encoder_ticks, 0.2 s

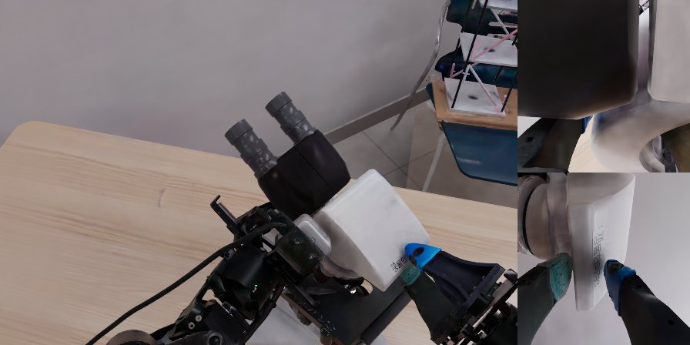R joints 8 46 -19 90 -42 -12 45, 329 -89 303, 52 85 9, -5 -7 100, 23. L joints -25 -30 54 101 3 25 28, 397 37 261, 95 -28 -12, -30 -77 -57, 30. Camera -4 -9 798, 63 15 -76, 23 -97 0
2142,2571,1826,3069,1573,1910,2555,23,1763,1703,2665,3194,2083,2330,2364,30

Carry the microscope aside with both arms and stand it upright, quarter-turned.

2123,2574,1832,3046,1592,1907,2560,0,1765,1718,2672,3179,2085,2331,2358,0
